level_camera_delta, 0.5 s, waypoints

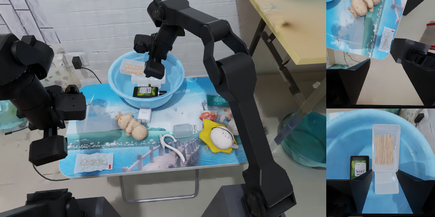R -55 497 561, -42 91 4, 7 -1 100, 52. L -245 430 245, 1 100 -1, 32 -1 -95, 73. Camera 578, -1 79 61, 100 1 0

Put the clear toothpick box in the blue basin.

R499507500499500499494 L500500500500500500501
